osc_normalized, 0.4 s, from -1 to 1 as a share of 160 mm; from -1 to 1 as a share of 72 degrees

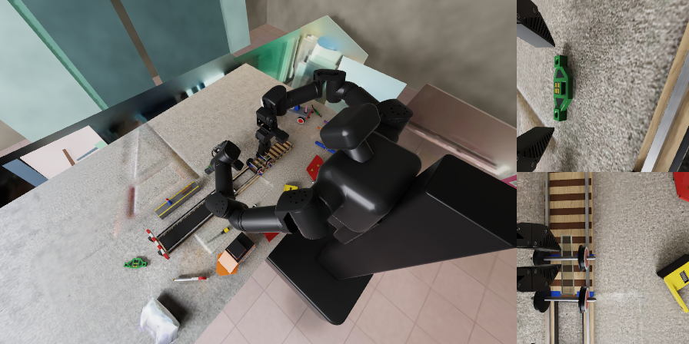R 425 -28 99, 0 0 -100, -1 100 0, 21. L 626 210 20, 61 21 -77, -33 94 0, 108. Camera -38 468 996, 38 -36 -85, -70 -71 -1

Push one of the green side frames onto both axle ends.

[0.000, 0.000, 0.000, 0.000, 0.000, 0.000, 0.59, 0.059, 0.018, -0.076, 0.000, 0.000, 0.000, -1.00]
